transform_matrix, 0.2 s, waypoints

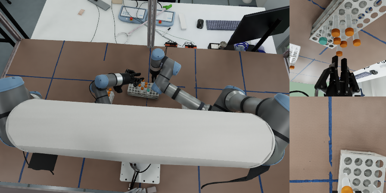R 559 -45 152, -1 5 -100, -100 1 1, 29. L 505 45 273, 47 -69 -54, 83 56 0, 36. Camera -151 -27 1394, 42 3 -91, 7 -100 0
right matrix: -0.012 -1.000 -0.014 0.559 -0.999 0.011 0.050 -0.045 -0.050 0.015 -0.999 0.152; gripper: 0.029
left matrix: -0.304 0.826 0.474 0.505 0.449 0.563 -0.694 0.045 -0.840 0.002 -0.542 0.273; gripper: 0.036

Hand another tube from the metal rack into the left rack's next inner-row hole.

right matrix: -0.011 -1.000 -0.016 0.556 -0.999 0.010 0.030 -0.043 -0.030 0.017 -0.999 0.141
left matrix: -0.308 0.824 0.476 0.505 0.447 0.567 -0.692 0.045 -0.840 0.000 -0.543 0.273
